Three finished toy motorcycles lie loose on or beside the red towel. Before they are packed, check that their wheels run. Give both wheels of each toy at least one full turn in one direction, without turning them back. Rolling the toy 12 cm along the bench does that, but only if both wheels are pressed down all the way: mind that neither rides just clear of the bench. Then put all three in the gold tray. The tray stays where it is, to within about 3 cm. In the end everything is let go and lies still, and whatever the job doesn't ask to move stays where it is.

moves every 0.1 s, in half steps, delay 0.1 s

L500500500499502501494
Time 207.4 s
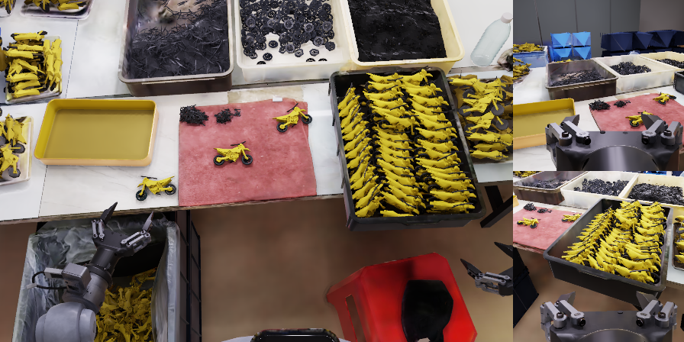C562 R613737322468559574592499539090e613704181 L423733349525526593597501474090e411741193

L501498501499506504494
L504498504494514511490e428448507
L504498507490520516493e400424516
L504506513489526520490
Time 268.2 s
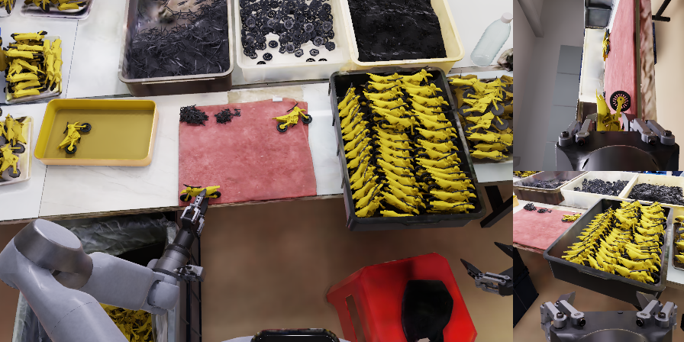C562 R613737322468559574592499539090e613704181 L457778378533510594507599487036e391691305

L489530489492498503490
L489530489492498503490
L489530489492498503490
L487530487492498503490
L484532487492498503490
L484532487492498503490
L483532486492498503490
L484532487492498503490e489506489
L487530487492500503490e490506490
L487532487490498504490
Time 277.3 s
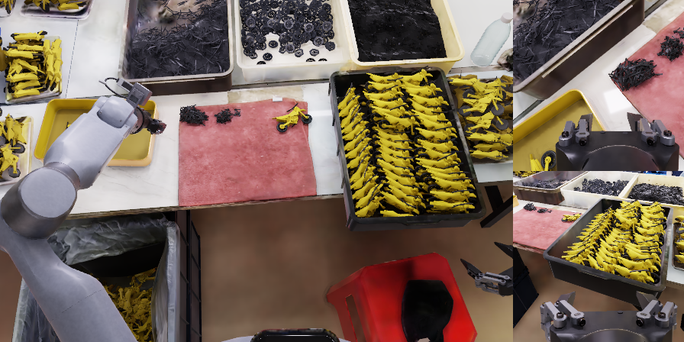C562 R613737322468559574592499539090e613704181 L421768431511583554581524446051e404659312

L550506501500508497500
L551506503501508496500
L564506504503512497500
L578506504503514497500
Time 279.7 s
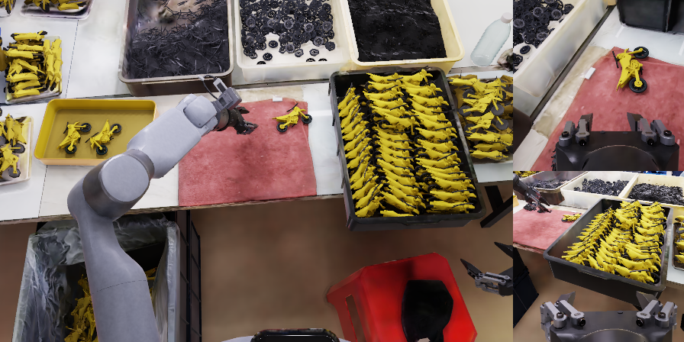C562 R613737322468559574592499539090e613704181 L495774434546576546551521416051e429671326

L548504506503508497500
L534502506501506499500e510526504
L534504503501506499500e507528504
L537500503501506496500
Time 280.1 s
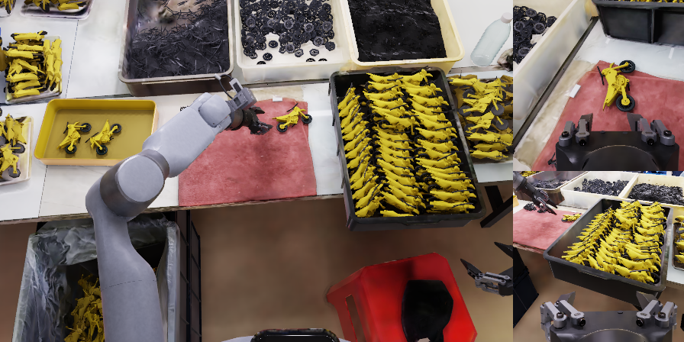C562 R613737322468559574592499539090e613704181 L502775435548575544546521414051e434675328

L528502503501506499500
L521500504
L518500504501502499500
L514500503
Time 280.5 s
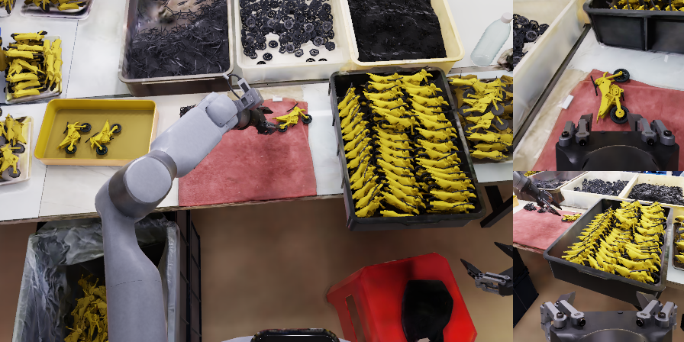C562 R613737322468559574592499539090e613704181 L508776435551575543544521413051e436678329

L511500503501502499500e497518500
L516500501e497520500
L516502501500502497500
L510500501
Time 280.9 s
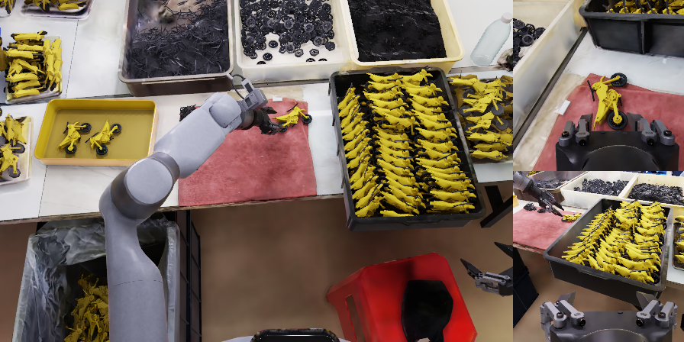C562 R613737322468559574592499539090e613704181 L511777435552574543543521412051e437680329

L504498501
hold
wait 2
L506504506
L510508510500502497500
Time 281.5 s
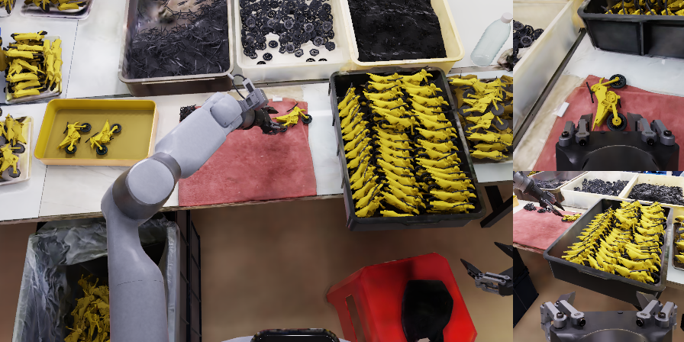C562 R613737322468559574592499539090e613704181 L511777436552574543542521412051e438682329

L516518513
L511522517500502500500
L511518514
L506516514
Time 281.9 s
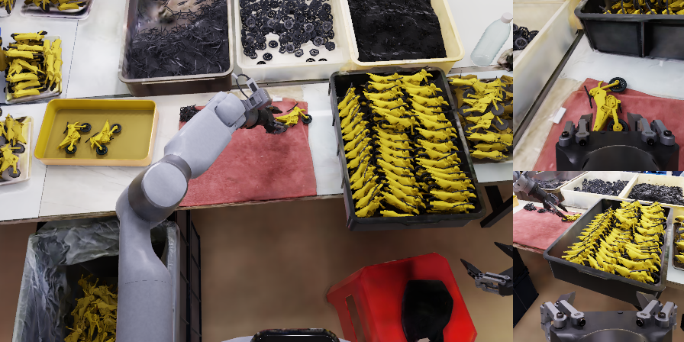C562 R613737322468559574592499539090e613704181 L515780438554573541541520411051e443687330

L504514513
L506514508
L506512506
L503510506
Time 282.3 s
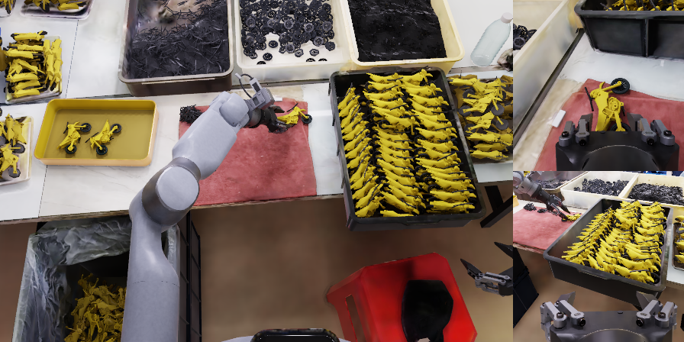C562 R613737322468559574592499539090e613704181 L517782440554573542541520411051e448691330

L504510504
L504510507
L503508503
hold
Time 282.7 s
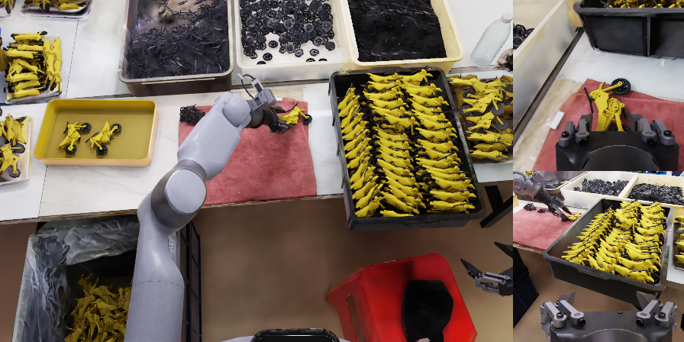C562 R613737322468559574592499539090e613704181 L518784441554573541541520411051e451693329

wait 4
L497502500
L497502500
L497502500500500500460
L499502501500500500460
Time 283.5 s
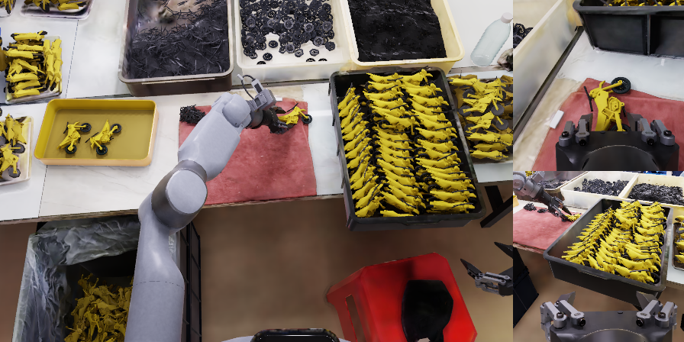C562 R613737322468559574592499539090e613704181 L518784441554573541541520411046e451694329

L500502500500500500460
L501502499500500500462
L501502499500500500462
L501502499500500500462
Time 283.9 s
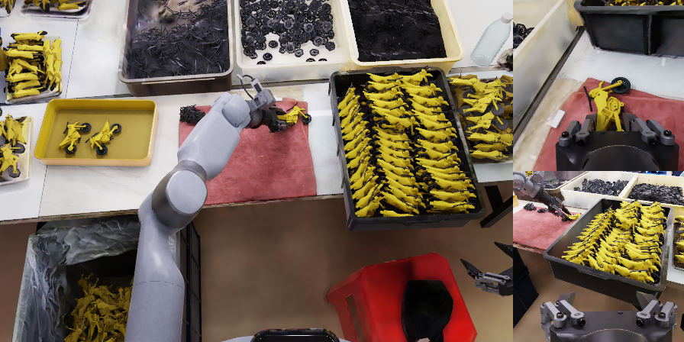C562 R613737322468559574592499539090e613704181 L517784441554573542541521411039e451694329

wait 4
L500498497
L500494497
L499490496
L497484497
L499486501
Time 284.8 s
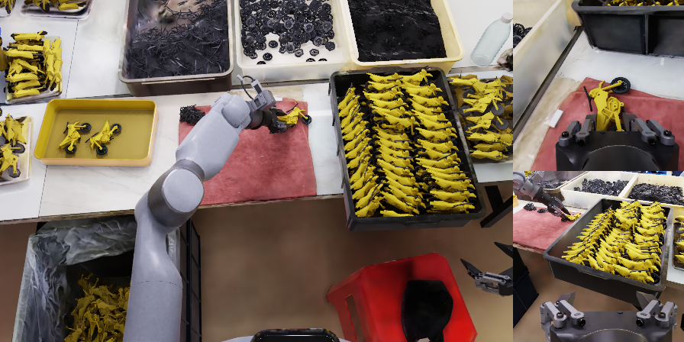C562 R613737322468559574592499539090e613704181 L517784440554574541540521411039e449692330

L500492503
L501496501
L501496501
L500496503
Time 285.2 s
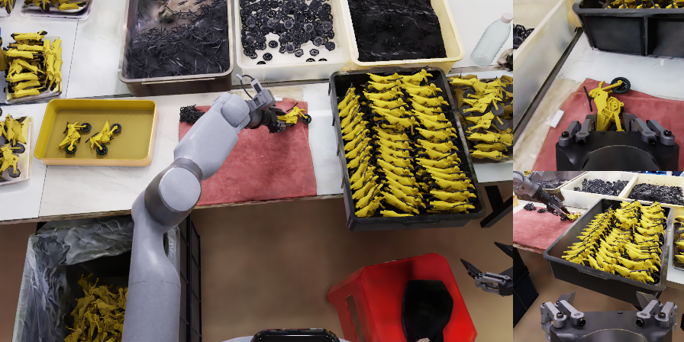C562 R613737322468559574592499539090e613704181 L517783439554574541540520411038e448691330

L499496504
L499496504
L499496504
L499496504
L499496504
L500496503
L500496503
L500496503
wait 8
L497498497
L493494493
L476492482500504500490
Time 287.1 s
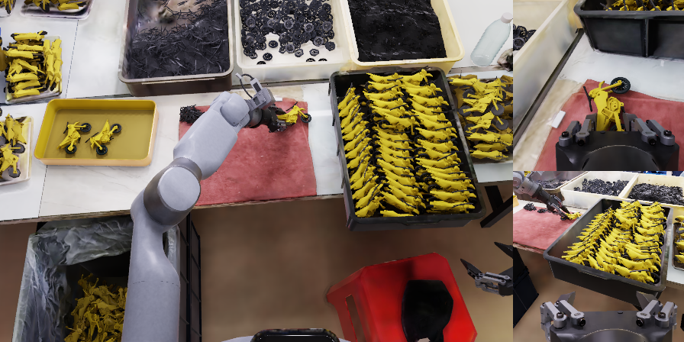C562 R613737322468559574592499539090e613704181 L516782440554573542541521411038e447690330

L463492469500506500490
L449496461499508501490
L448498451499510501490
L459502456500510500490
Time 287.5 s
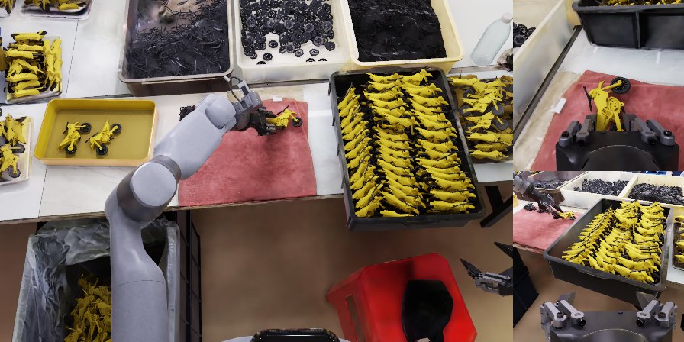C562 R613737322468559574592499539090e613704181 L508780434555573539537521409038e436684329

L457504458499510499490e439490485
L452504452499510499490e436490482
L453500456499508499490
L456502453499510499490
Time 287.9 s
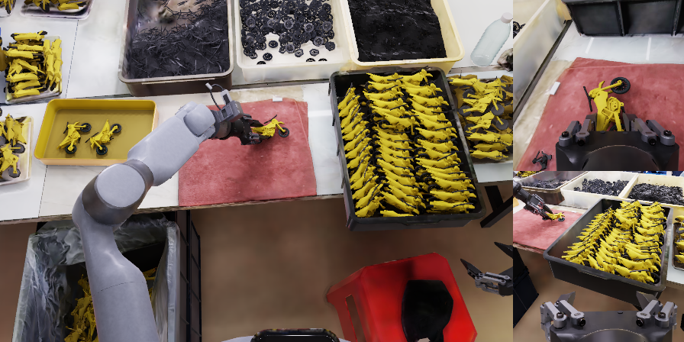C562 R613737322468559574592499539090e613704181 L498780426558573536531521407038e423680325

L456504451499512499490
L450508456499510501490
L462506462497508500490
L472506466499508499490
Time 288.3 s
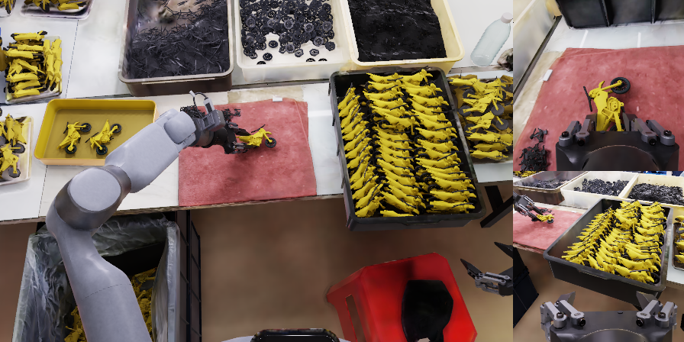C562 R613737322468559574592499539090e613704181 L488780418561573532525520405038e415678322

L472510472
L477510475499504501490
L490506484
L493506487
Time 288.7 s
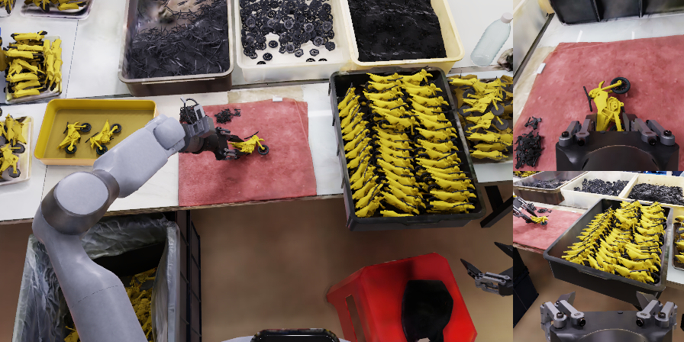C562 R613737322468559574592499539090e613704181 L483781414561573530522520405038e410677319

L491510486
L487512487
L489512489499502499490
L494510492
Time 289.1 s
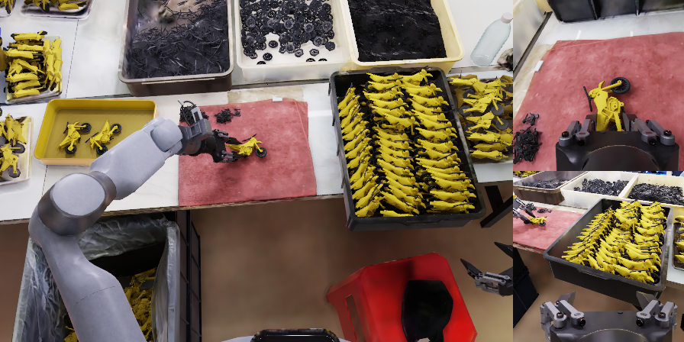C562 R613737322468559574592499539090e613704181 L482782412562573529521520404038e409677318

L494510492
L496510493
L496508493500502500516
L497508494499502501516
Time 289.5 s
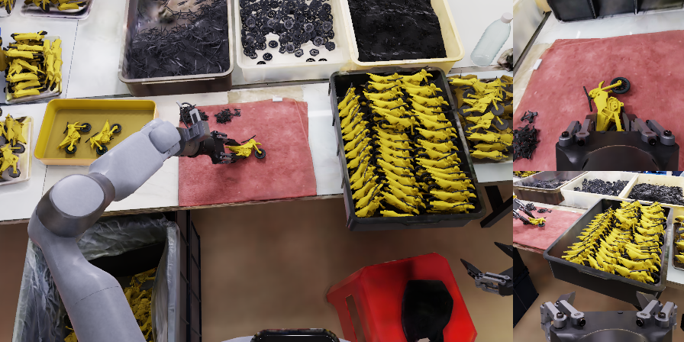C562 R613737322468559574592499539090e613704181 L481783411562573529521520404039e408677318

L497506494499500501513
L499504496
L499504496
L499504499
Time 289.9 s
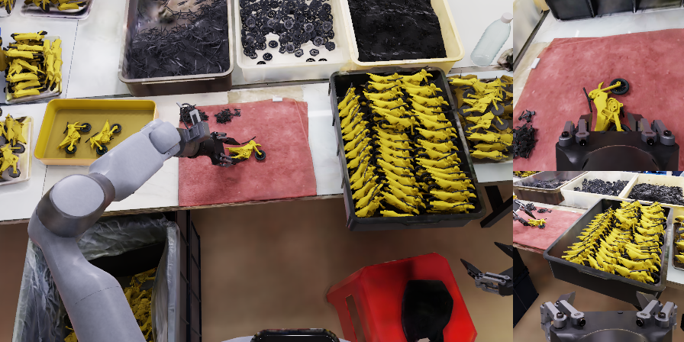C562 R613737322468559574592499539090e613704181 L481783411562573528521520404053e409677319

L499504499
L497504497497502506500
L497504497496502510500
L501502499493504518500
L500504497489506525500
L503502500489508528500
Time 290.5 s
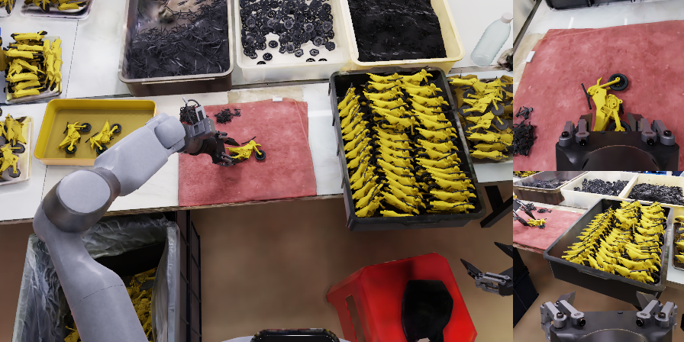C562 R613737322468559574592499539090e613704181 L481784411555580524518517403053e413675320

L496502501489508528500
L496502501492506523500
L496502504494502517500
L494504500497502508500
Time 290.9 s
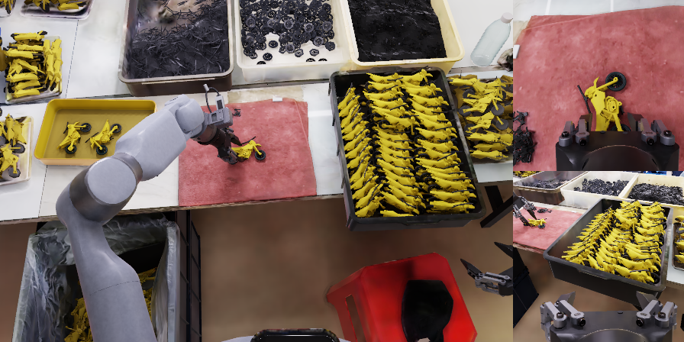C562 R613737322468559574592499539090e613704181 L481784411541590516511512401053e423671324

L496502499
L494504497
L497502497
L497502497
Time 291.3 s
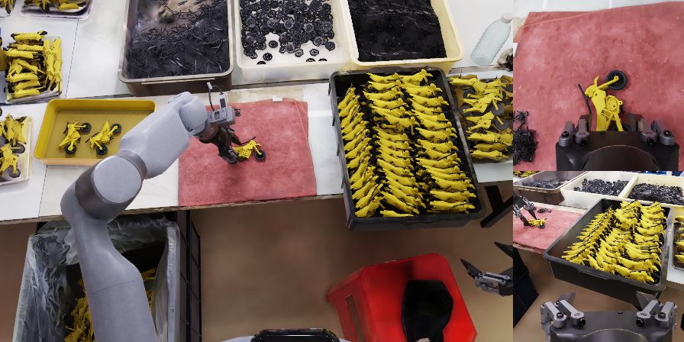C562 R613737322468559574592499539090e613704181 L481784411539591515510512401053e425671325

L497502497
L497502497
L497502497
L497502497
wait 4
L503504500
L504504501
L504504501500500500494
L503502500500500500494
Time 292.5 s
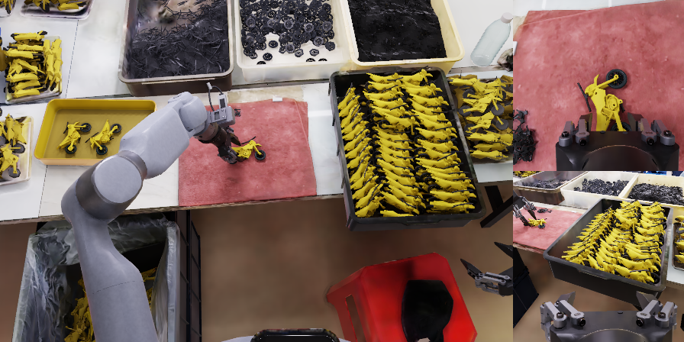C562 R613737322468559574592499539090e613704181 L480785411539591515510512401052e425671325

hold
hold
hold
hold
L501502501499500499460
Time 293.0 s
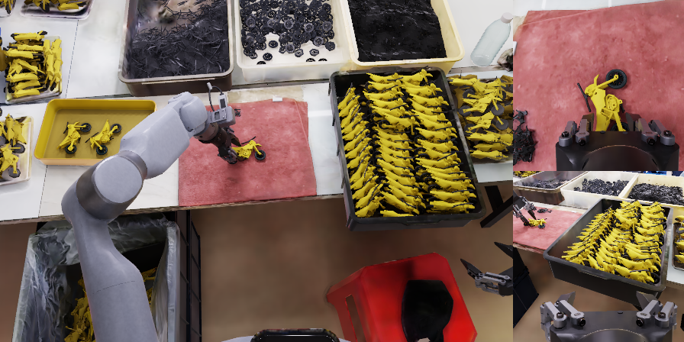C562 R613737322468559574592499539090e613704181 L480785411539591515510512401048e425671325

L501502501499500499460
L500500500500498500464
L501500499500500500464
L501500499500500500464
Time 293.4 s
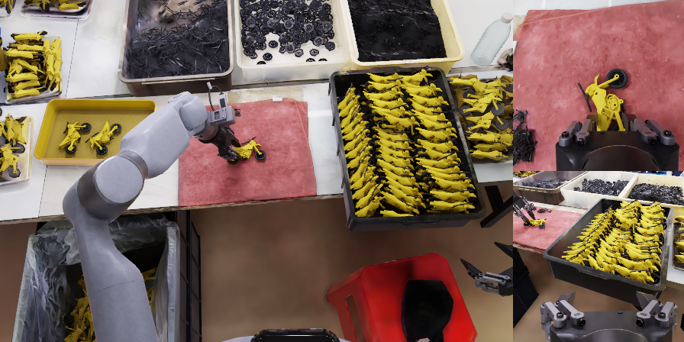C562 R613737322468559574592499539090e613704181 L481785411539591515510512401036e425672325

hold
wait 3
L500500500500500500514
L500500500500500500506
hold
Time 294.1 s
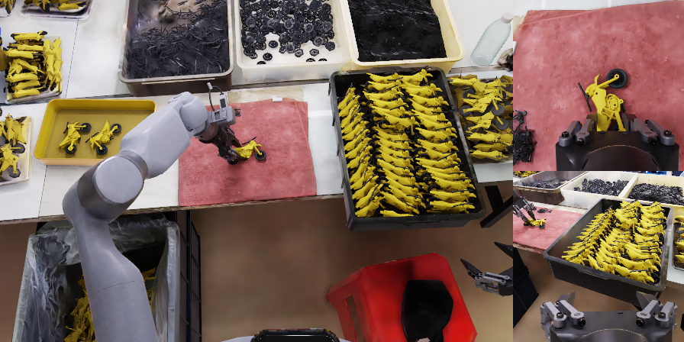C562 R613737322468559574592499539090e613704181 L481785411539591515510512401040e425672325

hold
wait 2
L504500501
L507500501
L506500503
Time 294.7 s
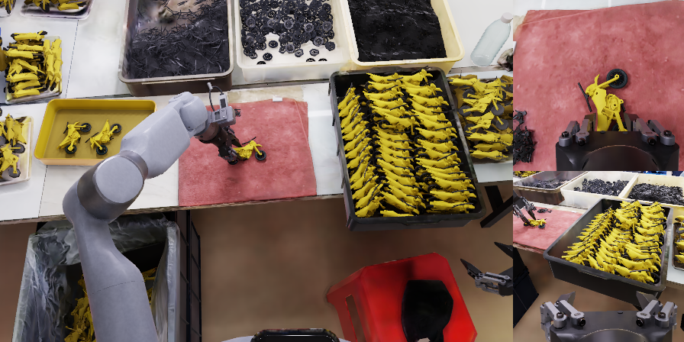C562 R613737322468559574592499539090e613704181 L481785411539591514510512401042e425672325

L501500501
hold
hold
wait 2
L501498501500500500460
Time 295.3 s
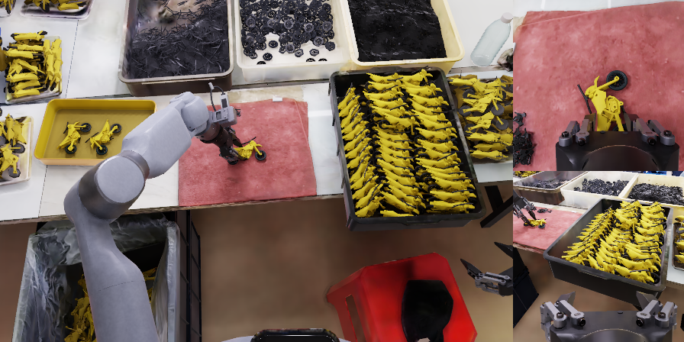C562 R613737322468559574592499539090e613704181 L481785411539591514510512401042e426672325

L501498501500500500460
L500500500500500500463
L500500500500500500463
L501500501500500500463
L501496501
L500492500
L500488500
